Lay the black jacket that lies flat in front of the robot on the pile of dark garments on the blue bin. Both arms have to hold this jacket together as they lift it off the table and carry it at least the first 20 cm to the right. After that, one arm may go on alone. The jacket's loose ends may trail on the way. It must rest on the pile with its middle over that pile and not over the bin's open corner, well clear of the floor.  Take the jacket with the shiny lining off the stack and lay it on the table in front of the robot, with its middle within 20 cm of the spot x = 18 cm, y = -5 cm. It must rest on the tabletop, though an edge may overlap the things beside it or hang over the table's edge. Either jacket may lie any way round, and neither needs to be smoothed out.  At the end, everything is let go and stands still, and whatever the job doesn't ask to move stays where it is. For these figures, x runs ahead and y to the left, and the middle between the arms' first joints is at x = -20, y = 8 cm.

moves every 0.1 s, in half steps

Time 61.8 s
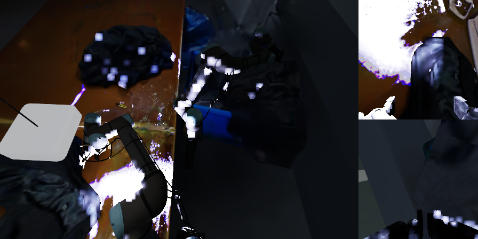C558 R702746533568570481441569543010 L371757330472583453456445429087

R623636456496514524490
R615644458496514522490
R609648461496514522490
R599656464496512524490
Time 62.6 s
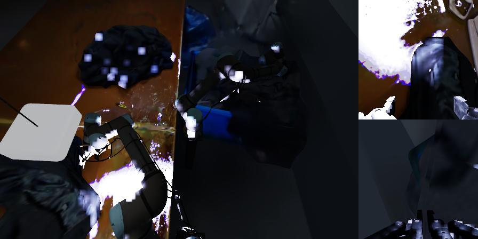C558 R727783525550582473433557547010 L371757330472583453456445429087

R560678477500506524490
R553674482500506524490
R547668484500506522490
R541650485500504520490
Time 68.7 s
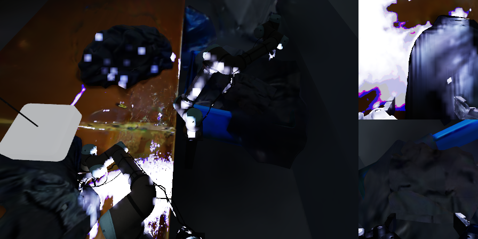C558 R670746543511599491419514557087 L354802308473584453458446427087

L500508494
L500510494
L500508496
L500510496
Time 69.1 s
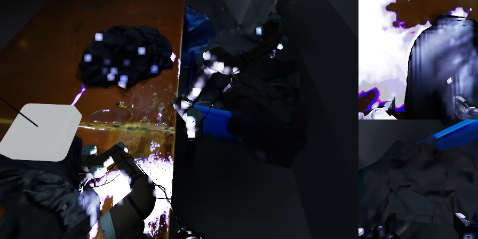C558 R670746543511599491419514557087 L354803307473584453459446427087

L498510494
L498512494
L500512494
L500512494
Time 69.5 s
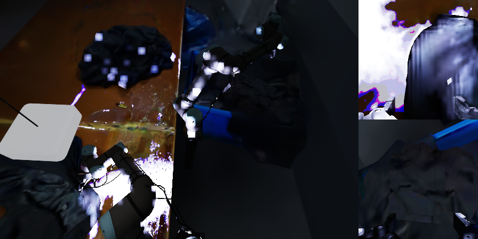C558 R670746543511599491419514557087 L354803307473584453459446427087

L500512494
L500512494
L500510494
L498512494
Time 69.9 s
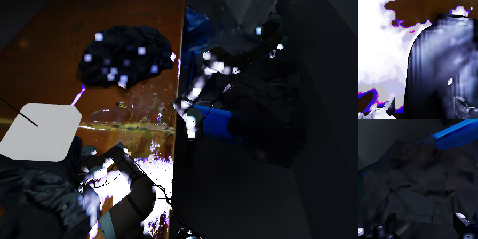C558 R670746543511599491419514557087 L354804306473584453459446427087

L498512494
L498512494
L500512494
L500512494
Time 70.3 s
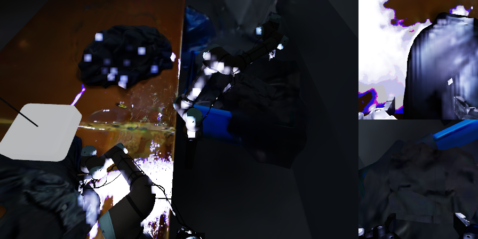C558 R670746543511599491419514557087 L353804306473584453459446427087

L500514494
L500514494
L500514494
L500514494
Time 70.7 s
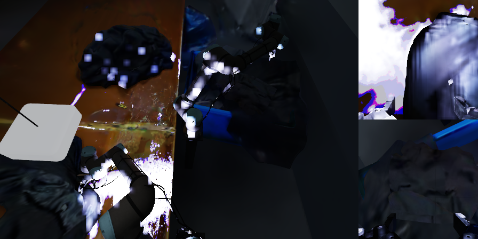C558 R670746543511599491419514557087 L353805306473584453459446427087

L500514494
L500500500
hold
hold
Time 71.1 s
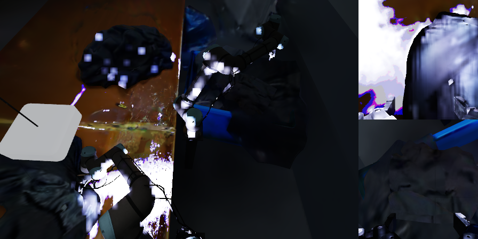C558 R670746543511599491419514557087 L353805306473584453459446427087

hold
L500502500500500500460
L500502500500500500460
L500502500500500500460
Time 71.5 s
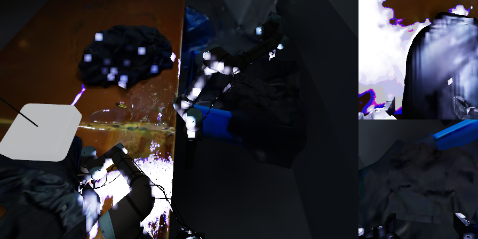C558 R670746543511599491419514557087 L353805306473584453459446427084

L500502502
L502502502502500500460
L506498498502500500460
L506500500502500500460
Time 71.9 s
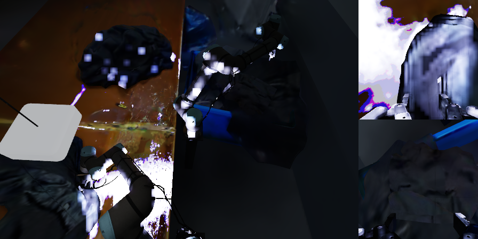C558 R670746543511599491419514557087 L352804305472584453459445427047

L506500498502500500460
L506502498500500498460
L508500495500500498464
L511498493500500498479
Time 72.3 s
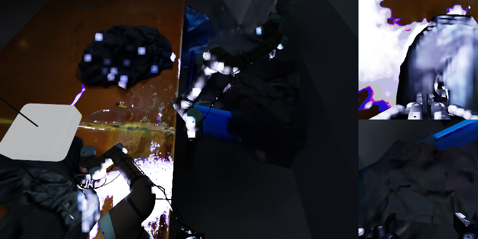C558 R670746543511599491419514557087 L352802305472584453459445427010

L511494493500500498490
L511496493500500498491
L509498493500500498491
L508498495500500498491
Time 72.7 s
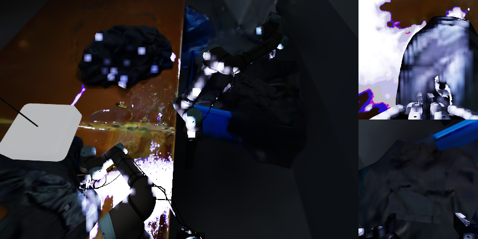C558 R670746543511599491419514557087 L354802305472584453459446427009

L504498496
L510486499504500496491
L516476503507500493491
L531456507517500489491
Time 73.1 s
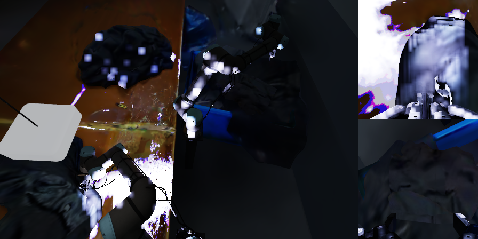C558 R670746543511599491419514557087 L355801305474585454458447426009

L543438512523500486491
L570430522531500481491
L593426530534500479491
L622436542536498479491
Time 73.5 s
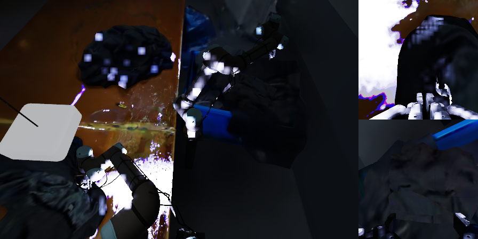C558 R670746543511599491419514557087 L362794307480591464455459421009

L645446550536496479491
L659460559535496481491
L668470564533494483491
L672480570531494485491
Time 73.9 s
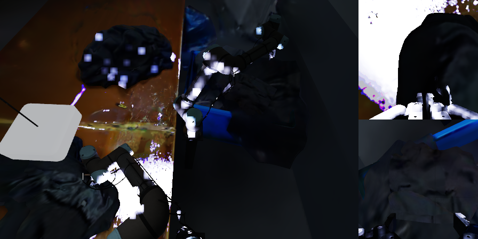C558 R670746543511599491419514557087 L381788314489597478453475415009

L673488574529492486491
L673494578527490488491
L671500582525490488491
L670504584523490488491
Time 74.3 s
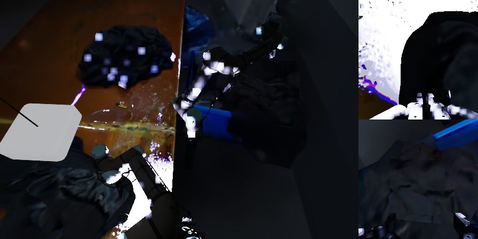C558 R670746543511599491419514557087 L402787323495599489456487411009

L668508588523490490491
L664512591521490490491
L662516595521488492491
L661520599517488493491
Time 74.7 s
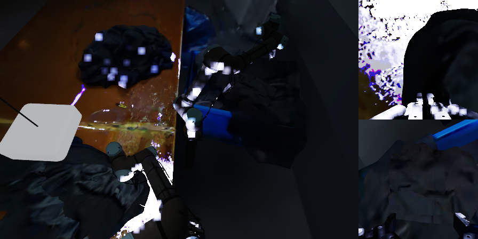C558 R670746543511599491419514557087 L421789334499600497459497409009

L659522601516486495491
L655524605514486495491
L653526608514486495491
L650530612514486495491
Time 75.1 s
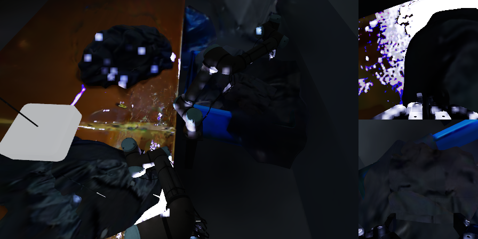C558 R670746543511599491419514557087 L440792346502600503465504406009

L648532614514486495491
L646538616510486497491
L642544617506486498491
L638548621502486500491
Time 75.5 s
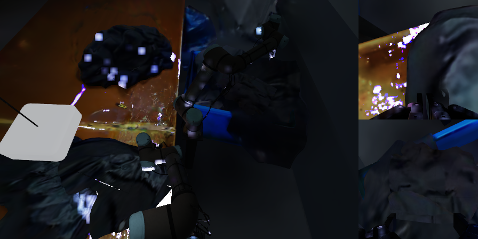C558 R670746543511599491419514557087 L458796360503600508470508405009

L635552623502484500491
L624552620502484500491
L616554615500486500491
L601554600500488500491
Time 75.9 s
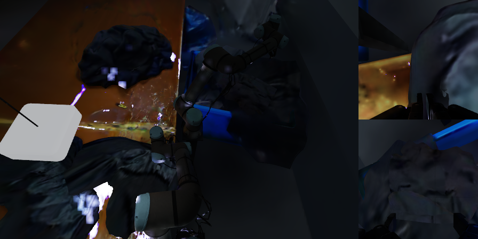C558 R670746543511599491419514557087 L471801372503600508476509403009

L586554589500490500491
L568548573500492500491
L553542560500494502491
L536530541
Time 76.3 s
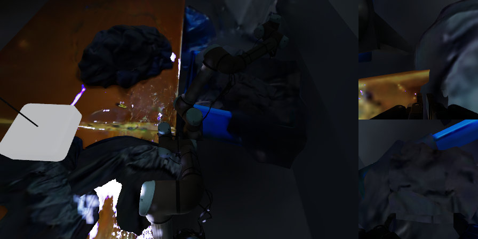C558 R670746543511599491419514557087 L482808383502600508480508402009

L520520528
L511512517
L505506510
L502504506
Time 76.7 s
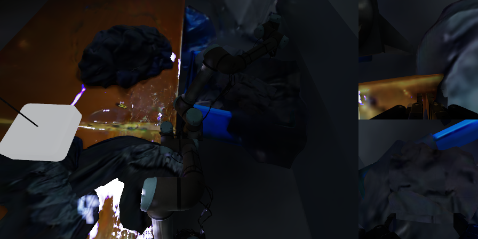C558 R670746543511599491419514557087 L484810385502600508481508402009

L500502504
L500502504
hold
hold
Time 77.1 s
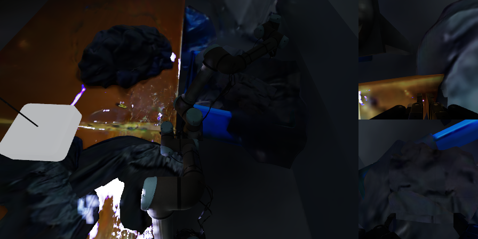C558 R670746543511599491419514557087 L484810385502600508481508402009

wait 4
L497500488500502498491
L496502476500504498491
L495502466500506500491
L495502458500506500491
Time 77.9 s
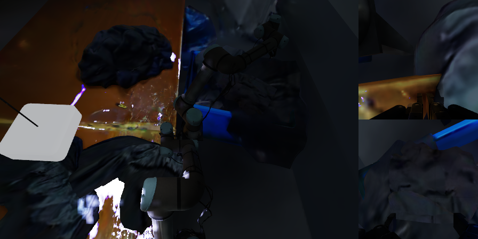C558 R670746543511599491419514557087 L484810384502600508479508402009

L495500466
L496500476
L497498486
L497498492
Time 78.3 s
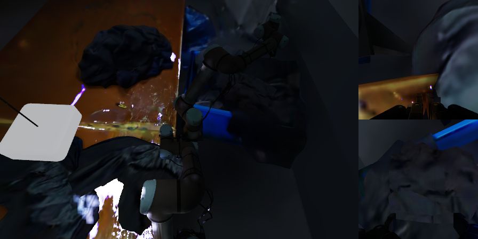C558 R670746543511599491419514557087 L483811380502600508478508403009

L498498496
hold
hold
hold
hold
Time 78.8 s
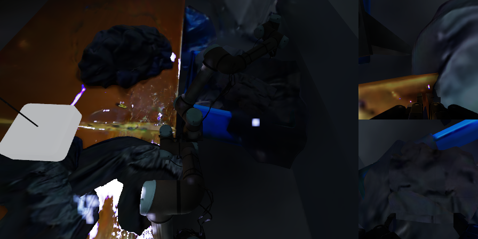C558 R670746543511599491419514557087 L483810380502600508478508403009

L500498502500500500540
L500498502500500500540
L500492500500500500540
L500488498502500500540
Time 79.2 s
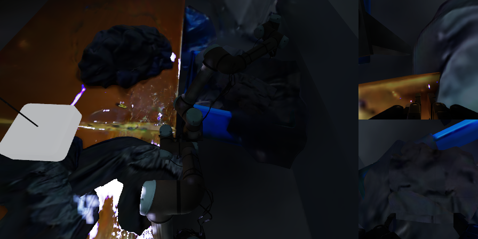C558 R670746543511599491419514557087 L483810380502600508478508403021

L499464492500500500540
L497440488500500500540
L494394476500500500540
L491352469500500500539
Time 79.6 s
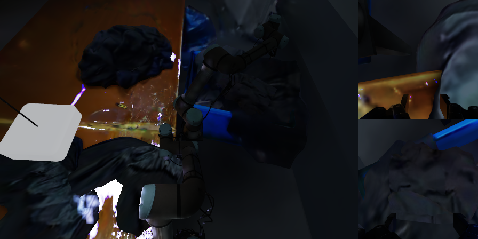C558 R670746543511599491419514557087 L483803379502600508478508403055

L489322463500500500537
L488302457500500500527
L489308459500500500513
L489320459
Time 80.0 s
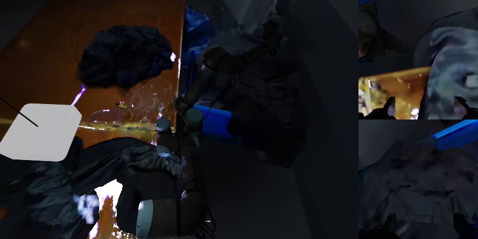C558 R670746543511599491419514557087 L481781374502600508478508403087

L491350467
L494376470
L496416480
L497448488
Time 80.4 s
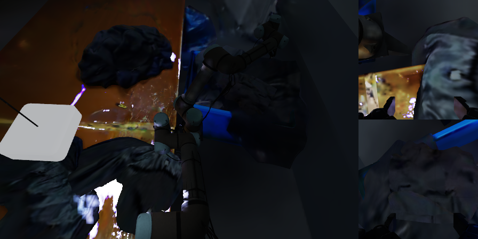C558 R670746543511599491419514557087 L480765371502600508478508403087

L499472492
L500486496
L500494498
hold
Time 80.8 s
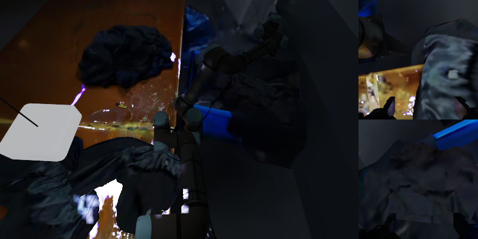C558 R670746543511599491419514557087 L480763370502600508478508403087

hold
hold
hold
hold
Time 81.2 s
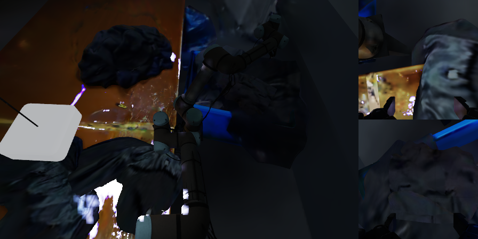C558 R670746543511599491419514557087 L480763370502600508478508403087

hold
hold
hold
hold
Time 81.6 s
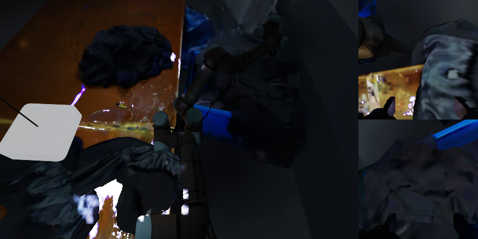C558 R670746543511599491419514557087 L480763370502600508478509403087

hold
hold
hold
hold
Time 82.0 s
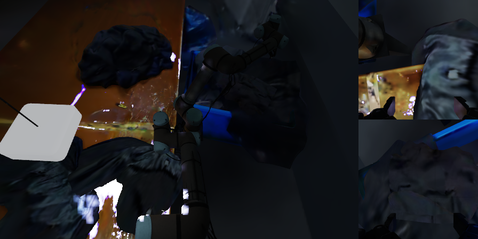C558 R670746543511599491419514557087 L480763370502600508478509403087

done
